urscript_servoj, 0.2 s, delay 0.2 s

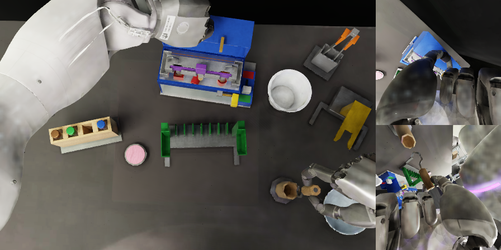R joints 160 -55 -110 123 -68 -33 29, 298 -210 202, -8 56 -82, -97 -24 -6, 15, tips -49 -76 196, -47 -98 196, -29 -70 100, -9 -76 95, 8 -85 85. L joints 109 -11 -52 51 -125 -45 22, 623 18 219, 63 -15 -76, -8 -99 13, 18, tips -44 83 192, -42 109 192, -23 78 97, -4 79 91, 17 85 83. Camera 302 11 866, 16 1 -99, 4 -100 -1
servoj([2.7874, -0.9634, -1.9233, 2.1518, -1.1914, -0.5687, 0.5016]) # right
rq_move(213) # right
set_thumb([-0.049, -0.076, 0.196]) # right
set_index([-0.047, -0.098, 0.196]) # right
set_middle([-0.029, -0.070, 0.100]) # right
set_ring([-0.009, -0.076, 0.095]) # right
set_little([0.008, -0.085, 0.085]) # right
servoj([1.8989, -0.1893, -0.9082, 0.8965, -2.1872, -0.7798, 0.3753]) # left
rq_move(207) # left
set_thumb([-0.044, 0.083, 0.192]) # left
set_index([-0.042, 0.109, 0.192]) # left
set_middle([-0.023, 0.078, 0.097]) # left
set_ring([-0.004, 0.079, 0.091]) # left
set_little([0.017, 0.085, 0.083]) # left

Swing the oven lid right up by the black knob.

rq_move(255) # right
set_thumb([-0.049, -0.075, 0.197]) # right
servoj([1.8601, -0.1605, -0.9016, 0.8156, -2.1725, -0.7993, 0.4017]) # left
rq_move(224) # left
